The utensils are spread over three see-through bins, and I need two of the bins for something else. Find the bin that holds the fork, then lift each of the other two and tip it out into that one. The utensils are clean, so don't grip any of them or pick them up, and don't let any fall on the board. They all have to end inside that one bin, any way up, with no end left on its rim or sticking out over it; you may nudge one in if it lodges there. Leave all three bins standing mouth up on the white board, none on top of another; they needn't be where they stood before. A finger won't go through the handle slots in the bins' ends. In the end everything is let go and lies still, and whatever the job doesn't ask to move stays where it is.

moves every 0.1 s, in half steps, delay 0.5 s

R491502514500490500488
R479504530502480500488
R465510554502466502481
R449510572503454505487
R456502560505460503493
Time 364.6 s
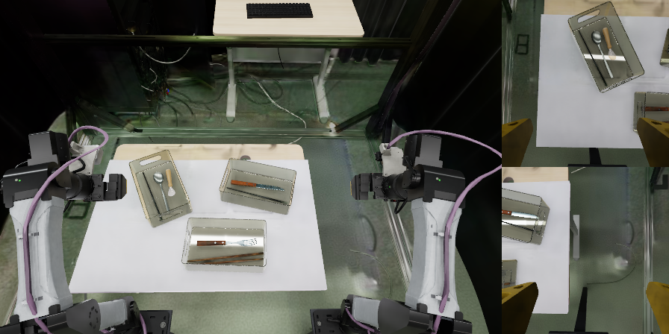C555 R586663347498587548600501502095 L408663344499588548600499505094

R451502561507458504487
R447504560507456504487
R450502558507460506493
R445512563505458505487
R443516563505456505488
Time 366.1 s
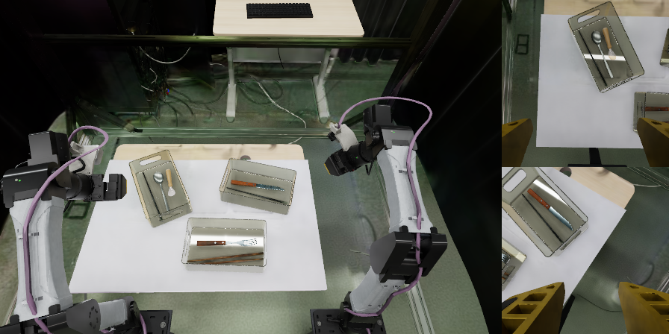C555 R566676376469588536581505558047 L408663344499588548600499505094

R433534542508458510500
R431538542508456510500
R433536542508458510500
R429544539508458510500
R430550535508460510500
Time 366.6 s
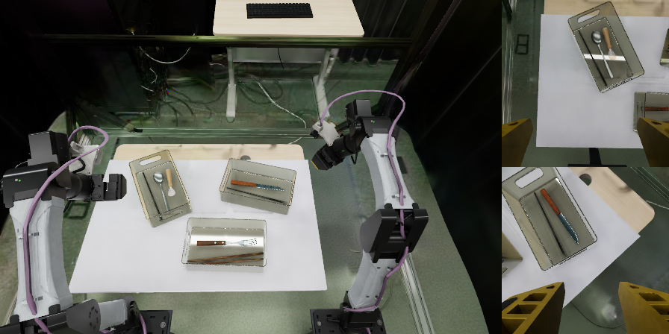C555 R557683387459586530565505576047 L408663344499588548600499505094

R426552534508460510500
R444534522506470510500
R444536520506474510500
R442540520506476510500
R436548528508476510500
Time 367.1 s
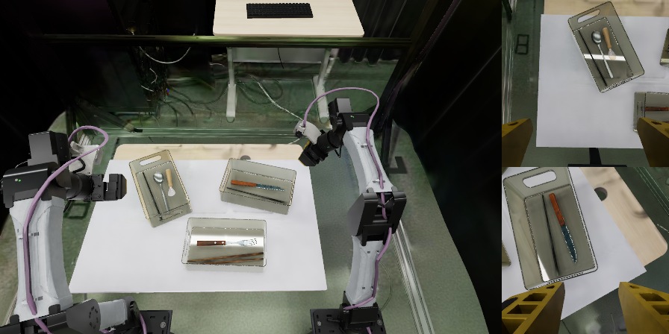C555 R547692396451584523546502589047 L408663344499588548600499505094

R439548525506478510500
R446548512500484508500
R456538504498488508500
R460530503498492508500
R461532499496492507500
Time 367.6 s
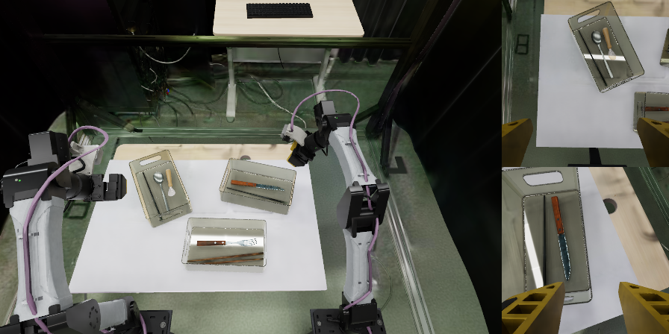C555 R538701402446582519531499595047 L408663344499588548600499505094

R464536496494494507500
R469538491492494506500
R472538489490496506500
R474534490490496506500
R473532492490496506500
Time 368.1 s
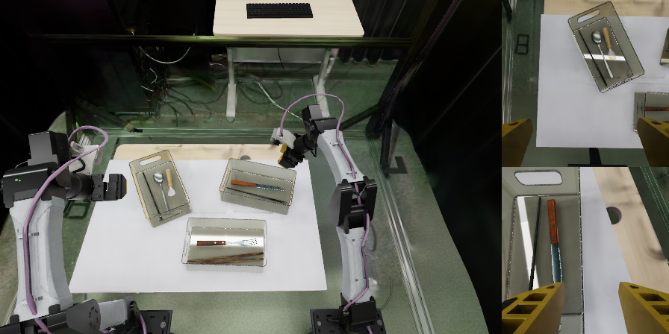C555 R531708406444581518525496597047 L408663344499588548600499505094

R474534490488496506500
R476532488488496506500
R480524487488498506500
R482514490490498506500
R484512490492498506500
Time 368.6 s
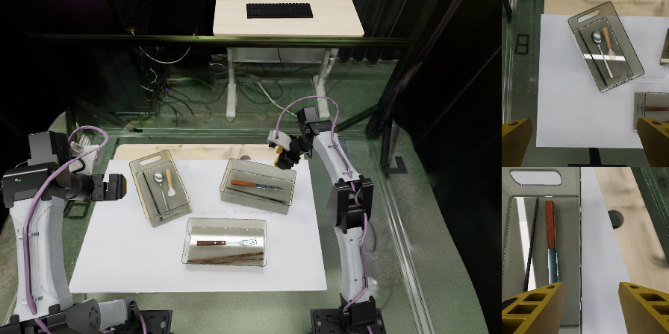C555 R528711406443581518523495597047 L408663344499588548600499505094

R484512488492498506500
R484512488492498506500
R486512489491498504500
R490512490493498503500
R495508493
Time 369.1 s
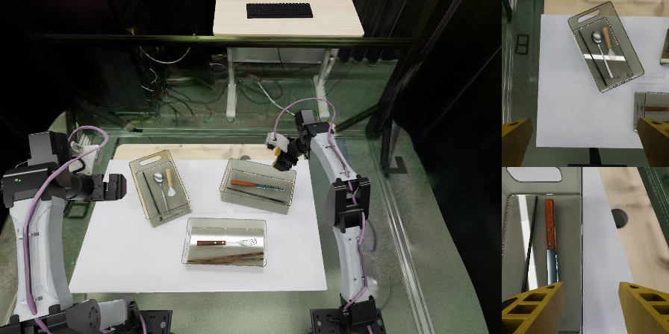C555 R527714406443581516522496597047 L408663344499588548600499505094

R499500496
R503496497
R502496498
R502496498
R502496500
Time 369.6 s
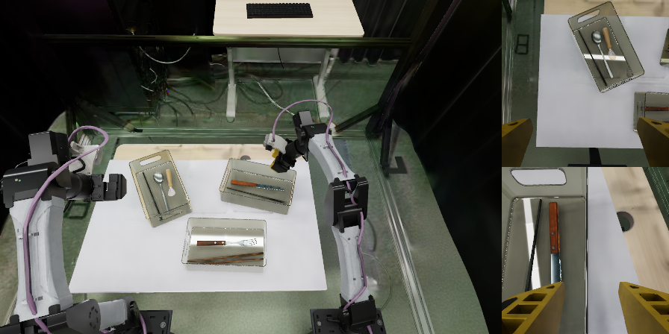C555 R525716405441580514522499598047 L408663344499588548600499505094

R502496502
R502496502
R502496502
R502496502
R502496502
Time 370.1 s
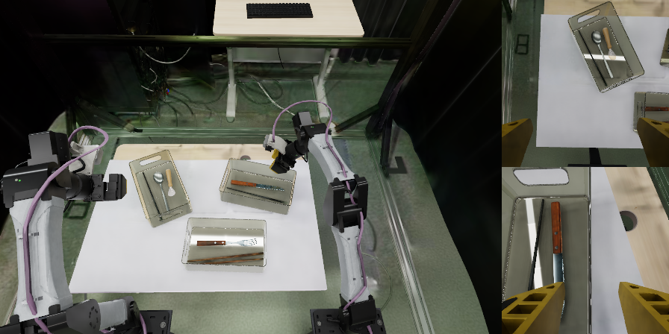C555 R525716405441580512521501598047 L408663344499588548600499505094

R489510512504502501500
R477522521506502501500
R469536520506502501500
R464548514
R470552507500500500500
R478550507
R486544507
R488540506497502497500
R489538504
R487538501
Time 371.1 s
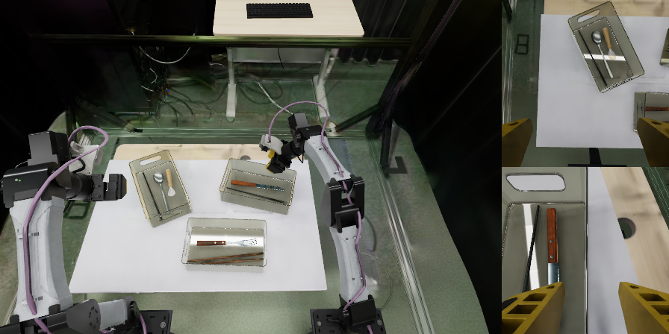C555 R520718406440579514521499598047 L408663344499588548600499505094

R487532503
R490526506
R495526505
R500528502
R500528502
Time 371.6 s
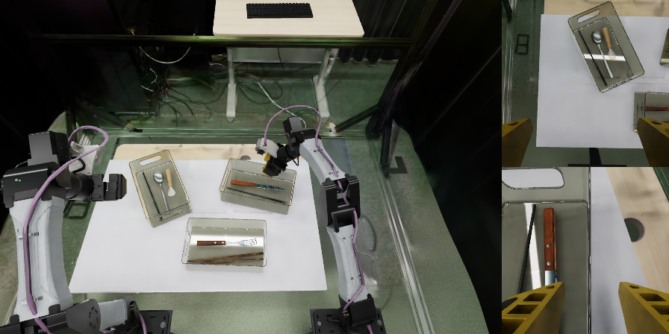C555 R517723406440579513521501598047 L408663344499588548600499505094

R500528500
R500526500
R502526500
R502524500
R502518500
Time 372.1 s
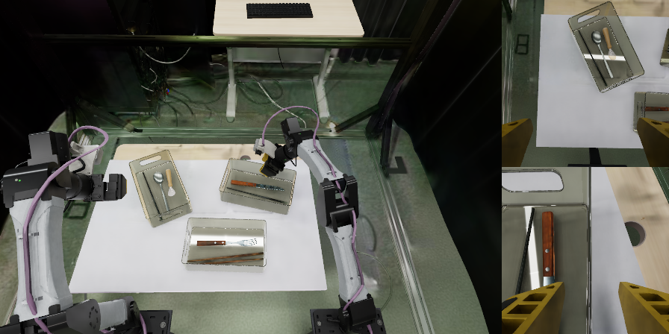C555 R516724407439578513521500598047 L408663344499588548600499505094

R502508502
hold
hold
hold
hold
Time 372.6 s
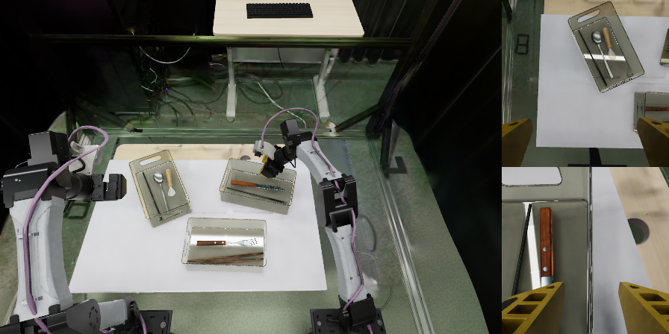C555 R516727407440579513522500598047 L408663344499588548600499505094

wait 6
R500498500500500500460
R500498500500500500460
R500500498500500500475
hold
hold
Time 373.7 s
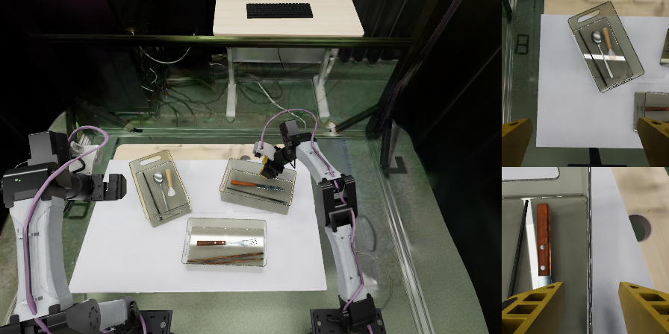C555 R516728407441580513522500598047 L408663344499588548600499505094

hold
hold
R503486495496500499498
R505474489492500498498
R501436494496498499498
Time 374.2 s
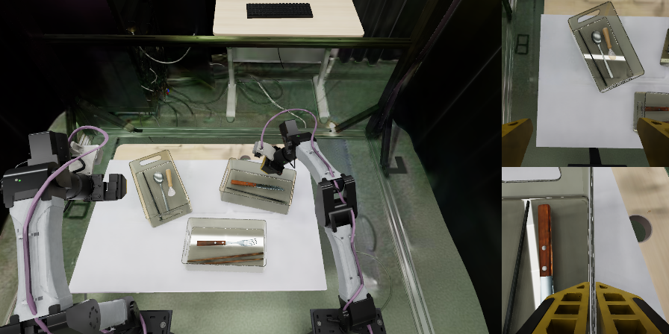C555 R516727407441580513522501598003 L408663344499588548600499505094

R500400498502500502498
R497406495
R494428488500498508498
R496458483494498507498
R494466482494498507498
R492466488496498507498
R492468490498498508498
R492470492500498508498
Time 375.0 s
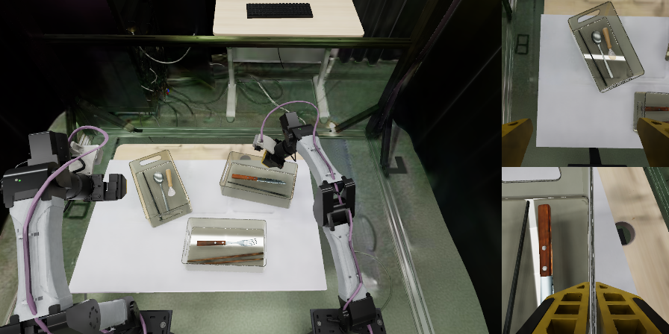C555 R516720409443581515522497597003 L408663344499588548600499505094

R491478494500498508498
R493482494498498508498
R493482494499498506498
R495482497
R498486502
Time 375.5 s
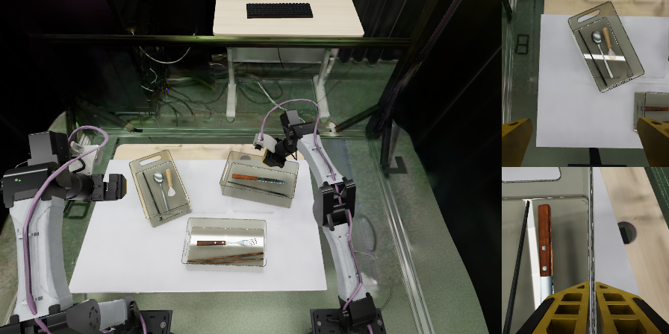C555 R517717408444582513522499597003 L408663344499588548600499505094

R498494502
hold
hold
hold
R491486502510496500498
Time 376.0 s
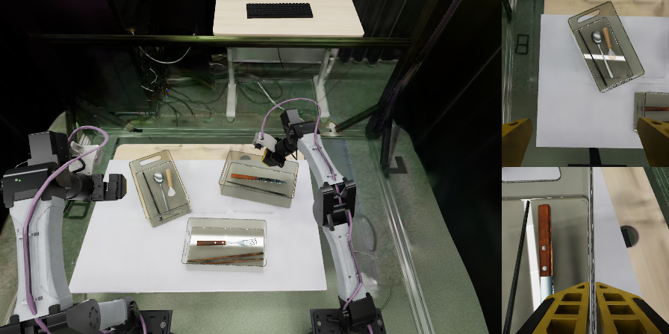C555 R516716407442580512522501598003 L408663344499588548600499505094

R479470503520492501498
R460444495533486501498
R443406487545480502498
R431374480555478502498
R429358478563478504498
R438368476563480502498
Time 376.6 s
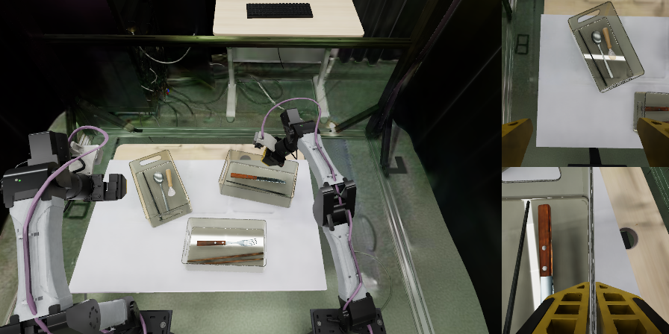C555 R516716407441580512521501598003 L408663344499588548600499505094

R446384475564482500498
R450398476562484500498
R452404477564486500498
R452402475565486503498
R451396472569488505498
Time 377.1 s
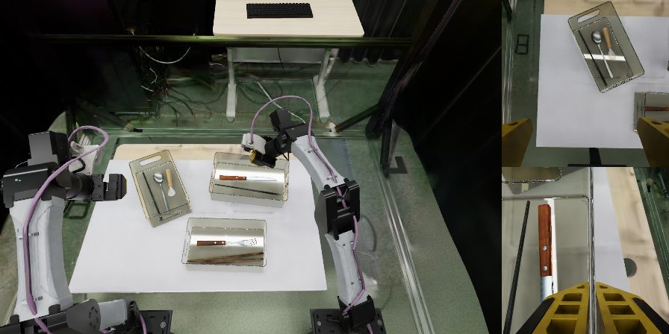C555 R504703399437575517508484598003 L408663344499588548600499505094

R451392470570488506498
R451390470572490508498
R454392469573490511498
R456396467573492513498
R460398468573494513498
